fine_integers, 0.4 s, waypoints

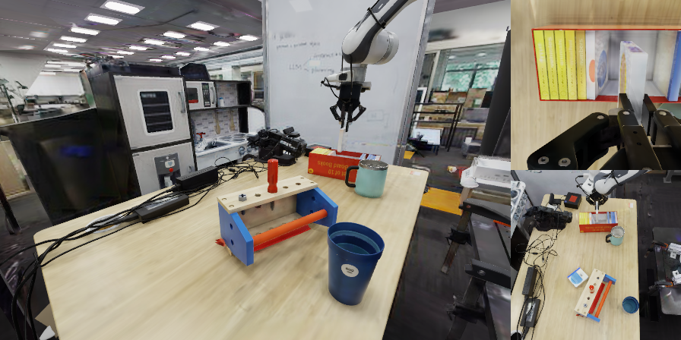R 583 -279 202, 1 3 -100, -99 -10 -1, 14. Camera 313 604 342, 60 -72 -34, -77 -64 -1
58287,-27889,20174,-23111,20914,174,1418

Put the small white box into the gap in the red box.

58388,-28735,14294,-23303,21012,122,0
